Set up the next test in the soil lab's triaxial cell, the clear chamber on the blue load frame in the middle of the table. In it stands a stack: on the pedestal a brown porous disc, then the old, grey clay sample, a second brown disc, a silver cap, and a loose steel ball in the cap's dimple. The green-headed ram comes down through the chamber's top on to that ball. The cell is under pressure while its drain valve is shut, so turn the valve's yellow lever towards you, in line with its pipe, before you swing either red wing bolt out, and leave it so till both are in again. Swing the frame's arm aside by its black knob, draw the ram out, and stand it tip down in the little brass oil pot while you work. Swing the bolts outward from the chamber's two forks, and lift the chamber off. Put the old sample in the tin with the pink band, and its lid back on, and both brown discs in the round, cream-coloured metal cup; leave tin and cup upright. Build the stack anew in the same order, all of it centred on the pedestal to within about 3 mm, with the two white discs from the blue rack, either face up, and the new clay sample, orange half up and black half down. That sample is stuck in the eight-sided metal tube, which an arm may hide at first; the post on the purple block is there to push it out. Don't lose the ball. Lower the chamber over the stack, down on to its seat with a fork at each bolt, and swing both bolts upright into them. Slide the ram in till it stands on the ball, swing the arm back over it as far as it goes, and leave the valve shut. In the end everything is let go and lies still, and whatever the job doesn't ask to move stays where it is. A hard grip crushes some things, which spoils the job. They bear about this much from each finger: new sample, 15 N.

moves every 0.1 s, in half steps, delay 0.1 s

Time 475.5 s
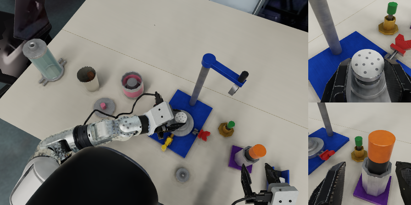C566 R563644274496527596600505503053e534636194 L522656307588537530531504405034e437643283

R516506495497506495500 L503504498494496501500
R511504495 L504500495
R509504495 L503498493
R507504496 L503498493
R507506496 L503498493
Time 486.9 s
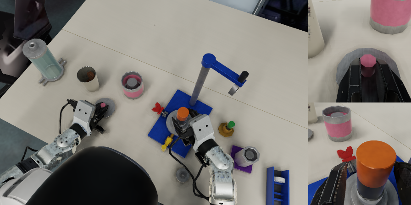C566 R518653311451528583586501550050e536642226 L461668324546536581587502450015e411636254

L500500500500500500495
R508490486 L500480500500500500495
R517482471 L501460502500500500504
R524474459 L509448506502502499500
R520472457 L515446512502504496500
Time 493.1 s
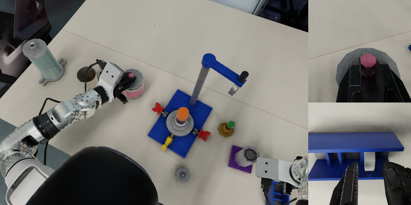C566 R586666267511599497526500597027e556609230 L485650340564535569573502431015e419632281

R499518498498498501500 L497514499
R499514498 L499510498
R499508498 L499508498
R499504498 L499508498
R497504499 L499506498
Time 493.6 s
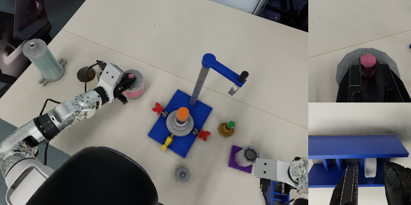C566 R587669266511599497526500597027e555611231 L485651340564534569573502431015e419633280

L499506498
L499506498
L499506498
L499504498
hold
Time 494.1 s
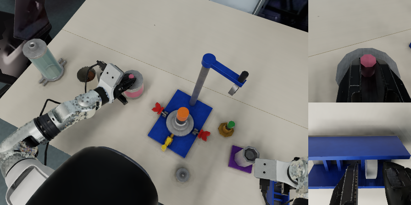C566 R586669266511599497525501597027e555611231 L485651340564535568572502431015e419633280

hold
R500500500500498500494 L500502500500500500522
R500500500500500500494 L502502499500500500522
R500500500500500500487 L500500500500500500514
R500500500500500500488
R500500500500500500490
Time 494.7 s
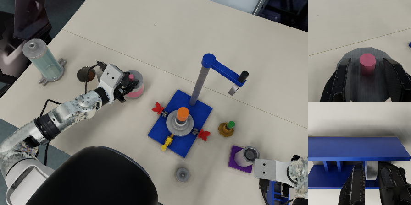C566 R586669266511599496524501597013e555611231 L485652340564535568572502431036e419633280

R500500500500500500493
R500500500500500500494
R500500500500500500495
R500478500500500500495 L488490488
R500458500500500500504 L477480474
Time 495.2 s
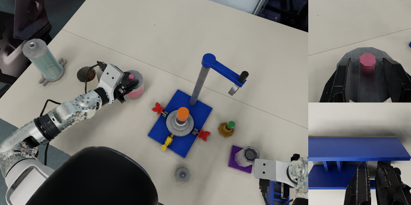C566 R586669266511599497524501597010e555610231 L485652340564535568572502431036e418632280

R498442501 L472470466
R497438502 L476460465
R478446506511512503500 L495466468509510495500
R458458512524522504500 L512476469516518495500
R442466517531528504500 L522482470524522497500
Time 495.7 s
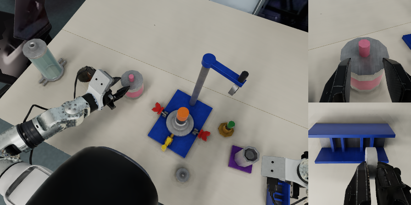C566 R586658266512599499528498596010e556605226 L479647333566535567571503429036e412628275

R439464523535530504500 L521488469527522498500
R440460528539532502500 L523494465525524499500
R442460524539532502500 L523494465525524499500
R442462524537532503500 L521496466523524500505
R444462523536530501500 L519498465523522500505
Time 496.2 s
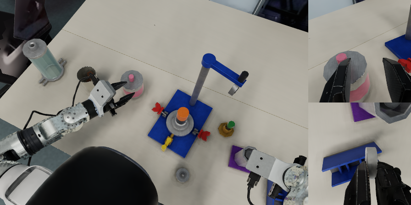C566 R574651269513597520549476584010e556601215 L484644325577521560557516420037e411629272

R444460520534530505500 L519498465523522500500
R447460516532528506500 L519498462523524500500
R445466517523518521500 L519498462523524500500
R444472516512508535500 L519500462522524501500
R444478520507502542500 L519502462522524501500
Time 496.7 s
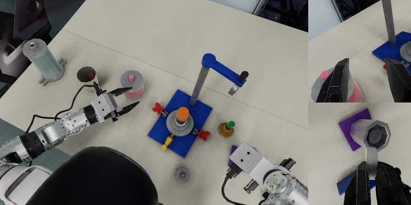C566 R562644273510592537566466567010e556599212 L487643318587511549543531416040e411631270

R440486520505502546500 L519500462523522500500
R438490522506500548500 L519500462522522498505
R438492522506500548500 L519500462522524498505
R438492522506500548500 L519500462521524499500
R436492523506500548500 L519500462522524501500
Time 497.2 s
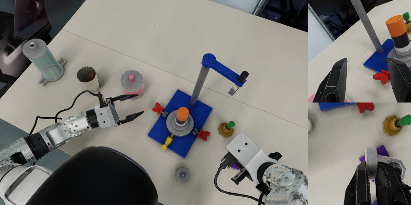C566 R549643278480589541574486565010e556603214 L491642311594502535530547417044e413633270

R438492522506500548500 L519500462522524501500
R439492523506500548500 L519500462521524499500
R442490524508500547500 L518500461521522499500
R442488524508500547500 L518500461521522499500
R442486524509502546500 L518500461521524499505
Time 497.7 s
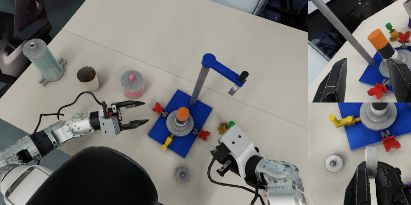C566 R535643283450575543574512566010e556610218 L495641303598497518516562423044e415635272

R440486525509500546500 L519500462521524499505
R442486524508500547500 L518500461521524499500
R443486526508500547500 L518502461521524499500
R464488518506502529500 L512504474512516500500
R470488516507502526500 L510504475509514499500
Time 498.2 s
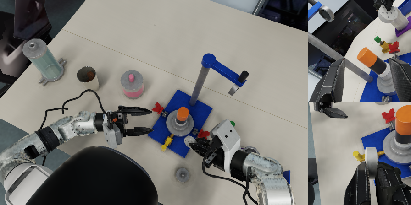C566 R522642288429553546567533566010e554619222 L498641296600495500504575434049e418636275

R469488514507500526500 L510502475509512499500
R464488515507500531500 L512500474512514500500
R477488509505500520500 L508500483507510500500
R482488509503500517500 L507500484504508500500
R482488509505500516500 L506502487502508499500
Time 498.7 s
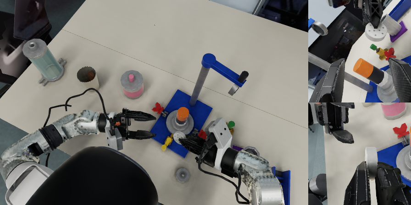C566 R516642290421540547561543566010e552624223 L500640293600495492499581441049e419637276

R479490508503500517500 L508500486503508498500
R483490506505500516500 L508500486503508498500
R483490506505500516500 L505502485503508501500
R483490506505500516500 L506502487503508501500
R484490505504500514500 L506502487502506499500
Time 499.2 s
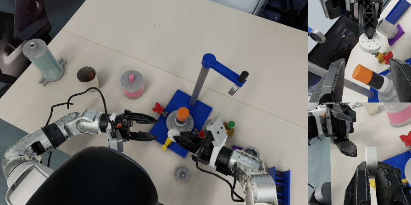C566 R512641292418531548557547567010e550627224 L501640291599495486496583445049e421637277

R490490504504500510500 L504502491
R494492501 L503502493
R496492500 L502500496
R496492500
R497492499 L502500496
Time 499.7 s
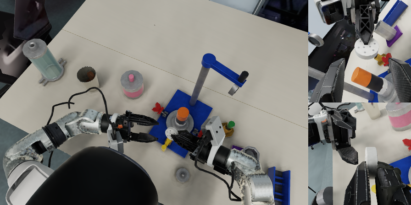C566 R511641293417528549556549567010e550628225 L501641290599496484495584447049e421637277

R496492498
R497494499
R497494499
R497496499
hold
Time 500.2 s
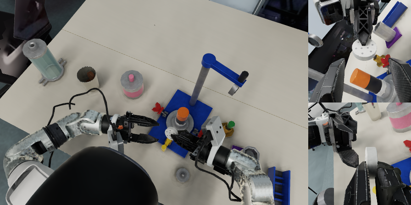C566 R511640293417526549555549567010e550628225 L501641289599495484495584446049e421637277

hold
hold
hold
L515498498501502502500
L527498495502502503500
L531498493503504505500
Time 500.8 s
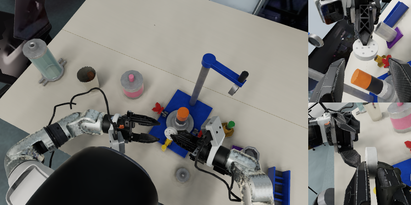C566 R511640292417526549555549568010e550628224 L503640289599495484495584446049e422638278

L519502493
L517504494
L516502492504502502500
L517502494505502504500
L516502492505504504500
